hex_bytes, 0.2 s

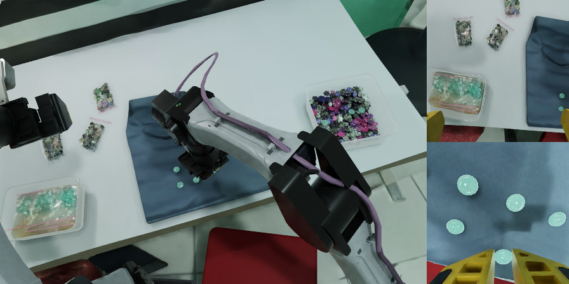R -87 672 276, 2 100 -1, 77 -1 64, 13. L -359 421 259, -16 88 44, 95 1 32, 94. Camera 725, -11 88 45, 99 12 0

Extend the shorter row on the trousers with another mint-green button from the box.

8057F6854800800800E9A800800800800800800000
